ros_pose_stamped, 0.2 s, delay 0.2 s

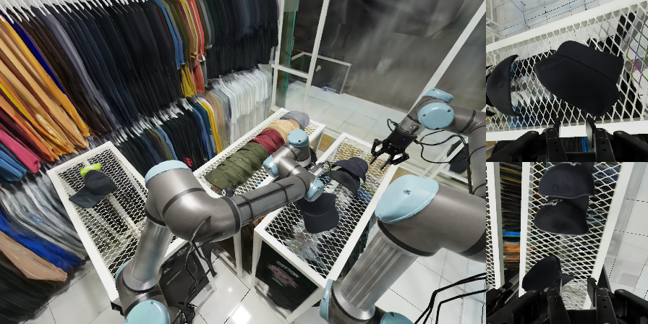R 566 -469 300, -13 29 -95, -49 -85 -19, 41. L 561 -191 173, 10 -29 -95, -63 73 -28, 40. Camera -61 62 955, 69 4 -72, 4 -100 -2
right_pose: {position: {x: 0.5664, y: -0.4689, z: 0.3005}, orientation: {x: -0.957, y: 0.242, z: 0.100, w: 0.126}}
right_gripper: {position: 0.0408}
left_pose: {position: {x: 0.5614, y: -0.1914, z: 0.1731}, orientation: {x: 0.338, y: -0.929, z: 0.153, w: 0.003}}
left_gripper: {position: 0.0403}

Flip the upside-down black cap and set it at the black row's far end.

right_pose: {position: {x: 0.5663, y: -0.4690, z: 0.3007}, orientation: {x: -0.957, y: 0.242, z: 0.100, w: 0.127}}
right_gripper: {position: 0.0402}
left_pose: {position: {x: 0.5083, y: -0.1503, z: 0.1892}, orientation: {x: 0.113, y: -0.991, z: 0.069, w: 0.005}}
left_gripper: {position: 0.0398}
